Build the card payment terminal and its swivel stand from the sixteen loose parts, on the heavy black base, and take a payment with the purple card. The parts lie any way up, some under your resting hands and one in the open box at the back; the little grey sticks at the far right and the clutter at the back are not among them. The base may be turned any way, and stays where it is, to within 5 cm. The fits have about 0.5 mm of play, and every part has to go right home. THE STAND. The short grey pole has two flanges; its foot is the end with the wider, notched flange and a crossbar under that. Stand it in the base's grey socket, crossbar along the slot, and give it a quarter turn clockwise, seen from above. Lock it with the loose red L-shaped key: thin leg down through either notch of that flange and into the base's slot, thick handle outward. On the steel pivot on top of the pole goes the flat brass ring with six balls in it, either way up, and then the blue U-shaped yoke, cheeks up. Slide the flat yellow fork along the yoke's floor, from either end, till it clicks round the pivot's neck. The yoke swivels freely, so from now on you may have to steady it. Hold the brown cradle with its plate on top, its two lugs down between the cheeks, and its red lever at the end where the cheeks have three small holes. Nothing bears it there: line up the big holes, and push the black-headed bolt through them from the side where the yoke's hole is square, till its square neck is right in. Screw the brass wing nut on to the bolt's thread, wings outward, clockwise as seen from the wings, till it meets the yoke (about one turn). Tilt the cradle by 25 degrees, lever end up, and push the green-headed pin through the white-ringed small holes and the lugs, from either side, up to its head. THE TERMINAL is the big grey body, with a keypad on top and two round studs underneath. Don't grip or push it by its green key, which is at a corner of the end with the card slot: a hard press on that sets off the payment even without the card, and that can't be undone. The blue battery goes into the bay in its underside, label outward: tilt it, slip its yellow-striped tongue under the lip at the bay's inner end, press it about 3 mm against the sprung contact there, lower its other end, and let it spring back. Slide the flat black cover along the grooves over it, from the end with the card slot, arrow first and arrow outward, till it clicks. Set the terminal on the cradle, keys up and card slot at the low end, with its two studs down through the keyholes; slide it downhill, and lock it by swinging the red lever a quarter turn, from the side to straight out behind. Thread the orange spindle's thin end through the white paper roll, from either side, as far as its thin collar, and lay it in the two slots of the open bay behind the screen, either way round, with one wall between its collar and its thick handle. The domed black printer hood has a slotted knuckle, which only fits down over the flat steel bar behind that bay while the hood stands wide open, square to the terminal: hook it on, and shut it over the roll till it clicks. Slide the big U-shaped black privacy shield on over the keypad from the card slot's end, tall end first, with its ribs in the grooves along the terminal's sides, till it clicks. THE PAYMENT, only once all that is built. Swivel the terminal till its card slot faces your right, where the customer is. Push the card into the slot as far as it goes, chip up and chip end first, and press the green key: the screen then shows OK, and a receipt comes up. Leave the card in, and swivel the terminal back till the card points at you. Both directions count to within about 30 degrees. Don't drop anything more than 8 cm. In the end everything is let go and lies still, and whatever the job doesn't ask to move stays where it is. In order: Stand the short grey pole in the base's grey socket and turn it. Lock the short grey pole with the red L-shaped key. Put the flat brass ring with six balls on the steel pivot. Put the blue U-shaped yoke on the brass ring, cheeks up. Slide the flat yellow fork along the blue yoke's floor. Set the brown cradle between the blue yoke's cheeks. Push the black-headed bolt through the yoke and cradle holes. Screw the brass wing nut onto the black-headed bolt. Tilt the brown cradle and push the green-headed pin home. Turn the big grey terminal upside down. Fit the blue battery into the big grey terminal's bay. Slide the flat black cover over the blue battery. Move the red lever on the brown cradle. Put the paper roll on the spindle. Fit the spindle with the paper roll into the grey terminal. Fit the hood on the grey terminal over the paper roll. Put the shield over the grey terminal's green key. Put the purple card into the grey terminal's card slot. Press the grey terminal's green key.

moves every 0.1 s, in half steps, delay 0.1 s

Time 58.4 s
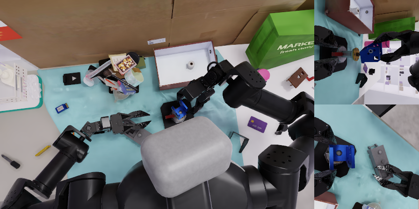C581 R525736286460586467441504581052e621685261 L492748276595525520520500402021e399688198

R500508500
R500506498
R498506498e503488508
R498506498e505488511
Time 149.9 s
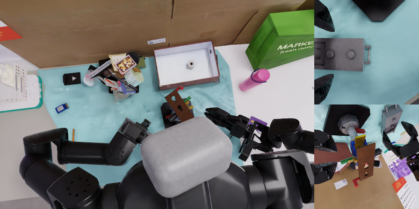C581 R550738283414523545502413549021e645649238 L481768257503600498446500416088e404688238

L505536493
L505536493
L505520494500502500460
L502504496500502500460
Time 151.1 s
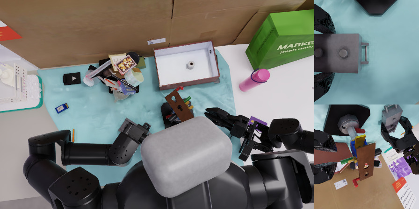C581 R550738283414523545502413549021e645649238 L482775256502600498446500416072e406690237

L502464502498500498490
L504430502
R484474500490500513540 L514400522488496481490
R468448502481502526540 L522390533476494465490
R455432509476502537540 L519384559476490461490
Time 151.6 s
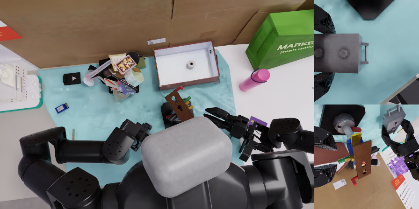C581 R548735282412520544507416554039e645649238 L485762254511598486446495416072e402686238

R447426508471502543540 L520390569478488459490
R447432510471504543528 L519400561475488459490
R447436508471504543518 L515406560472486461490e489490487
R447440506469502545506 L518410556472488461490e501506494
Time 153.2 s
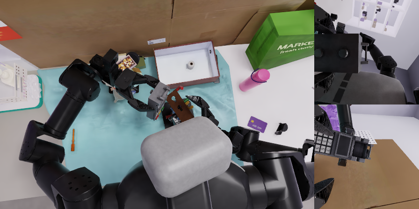C581 R514700285423467555556508583088e631687230 L504692285586489450449475418072e409692241

R458484501476500535500 L518456532474492467490
R474494501486500520500 L510476519484496480490
R490496499495500506500 L503492506495498493490
L498496504
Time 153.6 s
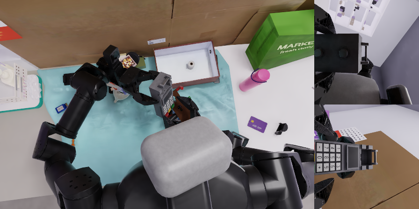C581 R508698285430461560552529580088e623696227 L508686290584467456447472420072e416697241

L498496502
L498496502
L498496502
hold
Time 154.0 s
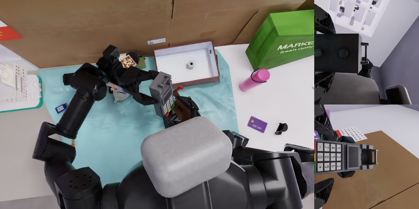C581 R508698285430461560553529580088e623696228 L508685290584467457447472420072e416697241

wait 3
R491494509
R480490518
R475484521
R475484521
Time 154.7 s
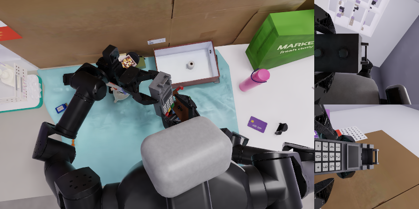C581 R506697287430462560553529580088e622697229 L507685290584467457447472420072e416697241

R475484521
R473482521502500504500
R484488512502500504460
R494498503500500500460
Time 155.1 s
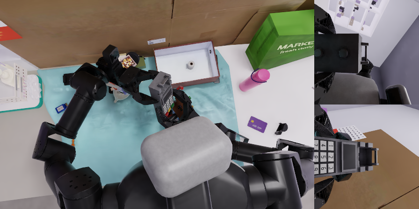C581 R501694291431460560553529580085e619699231 L507685290584467457447472420072e416697241

R500504500498500498460
R500502500500500500460
R500502500500500500460
R500504500500500500460
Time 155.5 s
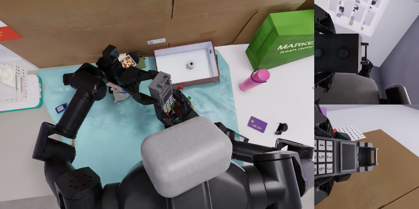C581 R500693291431460560553529580072e619700231 L507685290584466457447472420072e416697241

hold
hold
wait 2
L500500500500500500514
L500500500500500500513
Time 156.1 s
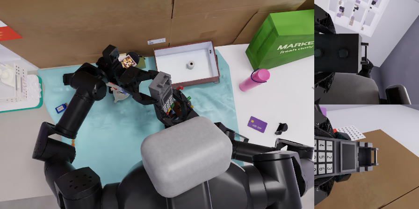C581 R500693291431460560553529580072e619700231 L507685290584467457447472420072e416697241

L500500500500500500511
R500488498 L500504498500502500505
R500488498 L500504498
R500490498
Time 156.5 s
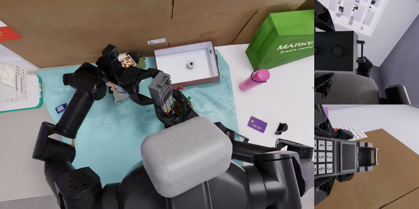C581 R500695291431461561553529580072e619700231 L507685290583466456447472420084e416697241

R500494498
R500494498
L483508508
L464516518
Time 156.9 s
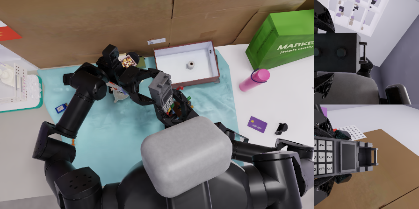C581 R500694291431460560553529580072e619700231 L507685290583466456447472420084e416697242

L453520527
L450520529
L470510519
L491504509
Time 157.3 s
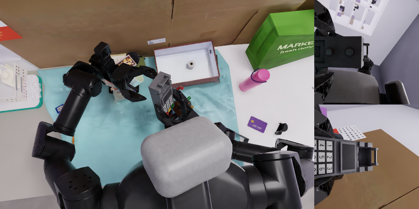C581 R500694291431460560553529580072e619700231 L499689294583466456446472420084e416696243

hold
hold
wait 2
L472508483501496512460
L446516466501492526460
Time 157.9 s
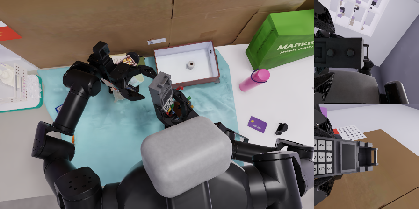C581 R500694291431460560553529580072e619700231 L497689294584467456447472420081e413695242

L413528452504488539466
L402534444505486545484
L393546451504484551495
L390554459502486551500
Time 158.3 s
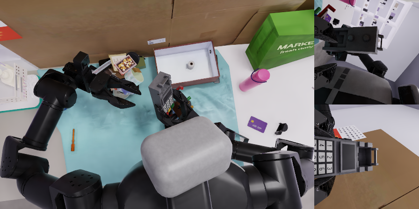C581 R500694291431460560553529580072e619700231 L481695286593493464464462415044e397683229

L389558469502486551500
L390562473502486553500
L392564480502486553500
L391564482502486553500
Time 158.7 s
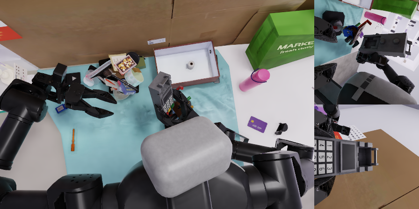C581 R500694291431460560553529580072e619700231 L459707280593527474488455411044e385662217

L391566486502488551500
L391568487502488551500
L392572492502488551500
L392572494502490551500
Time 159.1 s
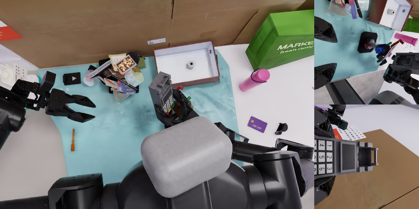C581 R500694291431460560553529580072e619700231 L437721279579560484513459410044e382644212

L398572498502490549500
L399572503502490549500e501468506
L401574507502490549500e501484508
L402574509502492549500
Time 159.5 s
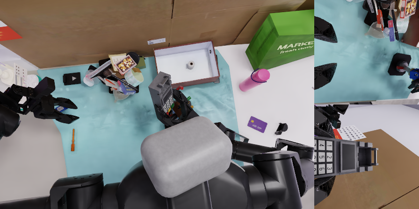C581 R500694291431460560553529580072e619700231 L415736280553584491533470411044e382638211

L408576516503492545500
L415576522505494543500
L420578531506494539500
L423578538506494537500
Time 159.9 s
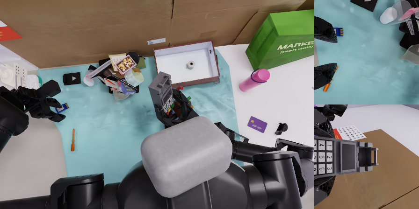C581 R500694291431460560553529580072e619700231 L394751284521598496545486412044e382646212

L440570535505494529500
L452560531505496525500
L476534517502496514500
L498514504
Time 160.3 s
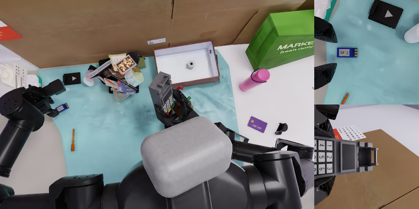C581 R500694291431460560553529580072e619700231 L381764290500600500549499413044e385664213

hold
hold
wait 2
L500514498
L500530498
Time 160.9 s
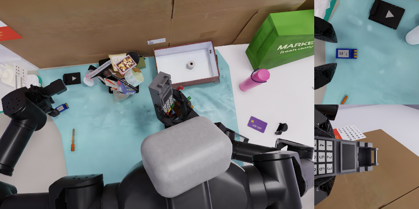C581 R500694291431460560553529580072e619700231 L381765291499600500549500413044e386666214

L502538498
L502538500
L502536500
L504536498
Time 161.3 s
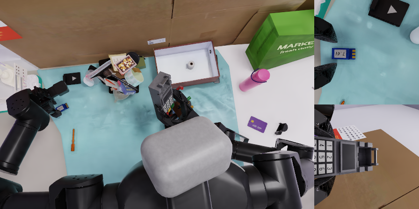C581 R500694291431460560553529580072e619700231 L381771290499600500550500413044e388670215

L504522500500500498460
L502508500500500498460
L500500502502500498466
L500500502502502500473
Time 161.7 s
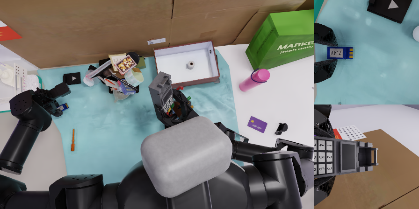C581 R500694291431460560553529580072e619700231 L381775290500600500550500413028e389673215

L500500500500502500473
L500500498500500500473
hold
hold
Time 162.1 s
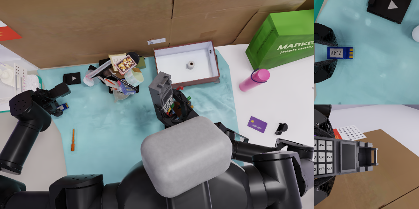C581 R500694291431460560553529580072e619700231 L381775290500600500549500413028e388673215

hold
hold
R494486501515500496490 L504466500
R486472502531500490490 L506432501500502500490
R481464508544504487490 L533412510513520495490
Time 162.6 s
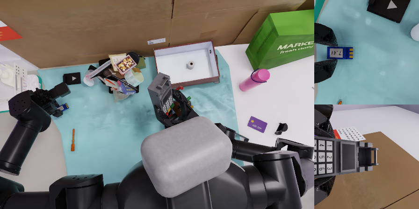C581 R499692290430458557553523582072e619700232 L382771290501600500549499413028e387668214

R481462510548504485490 L565414511523534491490
R483464508550504486490 L580420505525542491490
R485464508550506488490e484510516 L580424503525544493490
R487468509550506490490e478514514 L563440495521538496490e509356527
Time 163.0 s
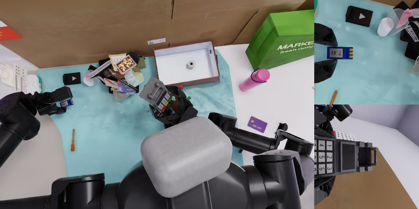C581 R495684290426447542555488583072e616701237 L396755294510598516529513405028e382644212

R489472509549506492490 L550456490515530496490e515406512
R491478507549506492490 L549458494515526494490
R491478507551504494490 L554454502517526494490
R493482505551504494490 L560448503519530492490
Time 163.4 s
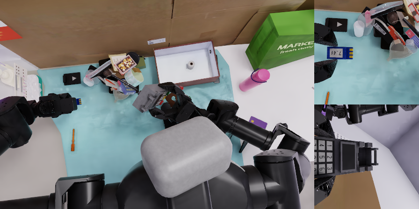C581 R493679289423441522555456571072e612703241 L408745293519595526509525404028e384623215

R493486507551504494490 L568444504521534490490
R495490506549502496490 L556450502519528494490
R497492506549500498490e466508536 L546460503515522496490
R499498506549498498490e461506540 L558452505517528492490
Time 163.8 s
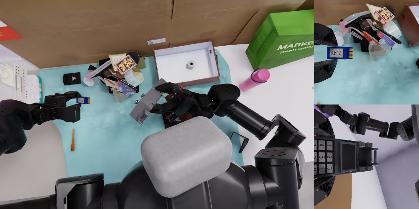C581 R491677286420440499551430550072e608703249 L421735294530589533491538408028e387616213

R499500508549498498490 L570442506523534491490
R501500508548496499490 L564446507521530492490
R503500506548492499490 L554454504517526492490
R503504506548490499490 L556452506519526492490
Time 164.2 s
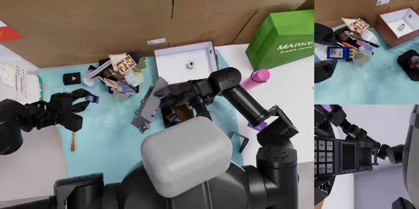C581 R490679284419447474547415525072e601703258 L433725295543582537474551418028e388613211

R505502507548488501490 L557448509521528492490
R505500507542488501490 L566444508521530492490
R503498506538490500490e503454559 L567442510521532490490
R502492504522494503490e516460540 L561448509521530490490
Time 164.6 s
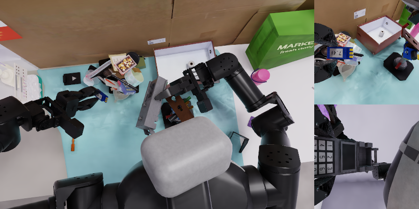C581 R491683283422461451544410500072e596699268 L446715296555574538462563432028e388613210

R500494500506496501490 L549454512519524492490
R500496502 L559448511519528492490
R502492504 L573438510523534491490
R501492506e513486508 L567442510523530491490
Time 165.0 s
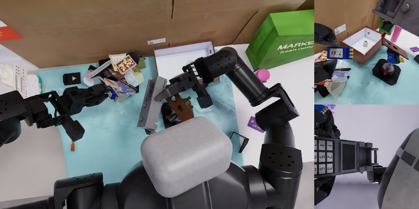C581 R491683283423465446544410495072e598694272 L458705297567566534454573450028e386619210

R500492504e513484510 L555452508519524490490
R500496502 L555452508519526492490
R500496502 L561446509521530490490
L567438512523530489490
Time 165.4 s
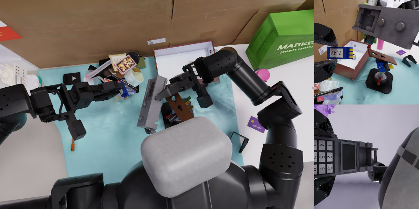C581 R491682283423465447544410496072e599692273 L470695297577558527449581470028e383633213

L549450514519520488490
L569430516524528483490
Re511486507 L569434512523532489490
Re511486507 L577432513524532487490
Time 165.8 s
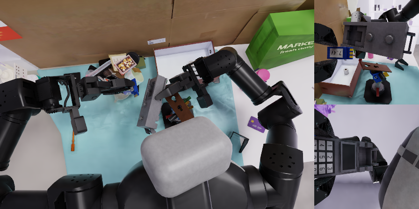C581 R491682283423464447545411496072e599692274 L481686298584550519451587492028e386664219

L543460509515518492490
L516484504504506496490
hold
hold
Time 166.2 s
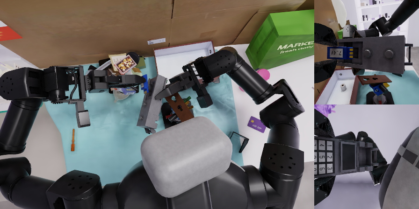C581 R491682283423464447545411496072e600691274 L489679299589545513454589504028e391673229

hold
hold
hold
hold
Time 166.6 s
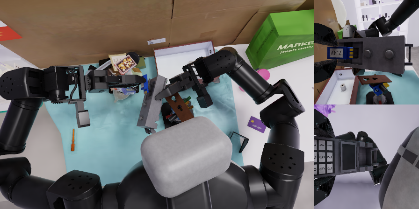C581 R491682283423464447545411496072e600691275 L489679299588545513454589504028e391673230

L508504499500502500490
L517506494
L515504496
L507502495
L502502498
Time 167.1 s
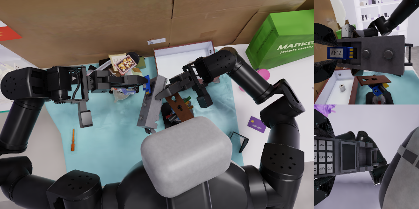C581 R491682283423464447545411496072e600691275 L490680299588545513454589504028e391673230

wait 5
L504500498500502500490
L506502497
L506502497498502500490
L504502498
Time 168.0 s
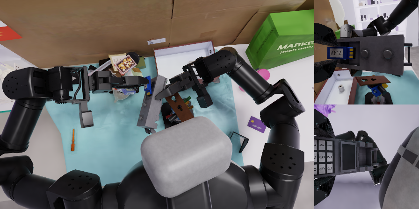C581 R491682283423464447545411496072e600691275 L491680298589545512455589505028e392674231

L504502500
L504502500500502500490
L506504501
L504502500
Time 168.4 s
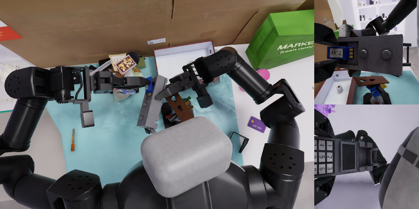C581 R491682283423464447545411496072e600690275 L492681298589545510455589505028e392675231

L504502500498502500490
L504502498
L506502499
L504502498
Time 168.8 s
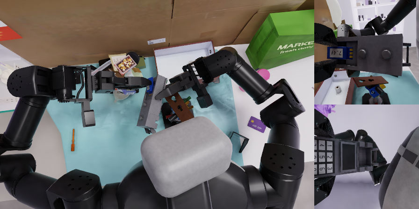C581 R491682283423464447545411496072e600690275 L493681297589545509455589505028e393675232

hold
hold
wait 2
L502502498498502502490
L504502496498504502490
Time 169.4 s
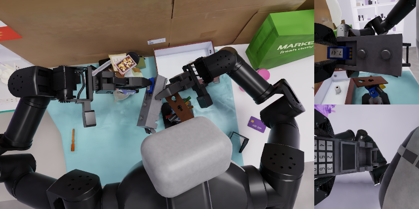C581 R491682283423464447545411496072e600690275 L494682297589545508455589505028e393675232

L504502496498506502490
L502502496
L500500498
L498500496498502502490
